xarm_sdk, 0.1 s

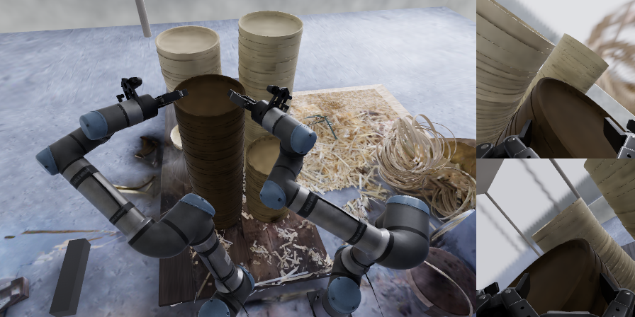R 536 78 779, 87 49 -5, 36 -71 -61, 88. L 567 269 780, 60 -79 -15, -58 -55 59, 88. Camera -244 202 1320, 67 -11 -74, -16 -99 0
right.set_servo_cartesian([535.9, 78.0, 778.9, -94.3, -52.2, -57.5])
right.set_gripper_position(849)
left.set_servo_cartesian([567.3, 269.0, 779.9, 104.2, -52.3, 25.9])
left.set_gripper_position(850)

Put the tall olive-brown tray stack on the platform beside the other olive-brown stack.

right.set_servo_cartesian([536.2, 72.0, 778.8, -94.5, -52.2, -57.5])
left.set_servo_cartesian([568.2, 273.7, 779.1, 104.3, -52.2, 25.7])
left.set_gripper_position(849)
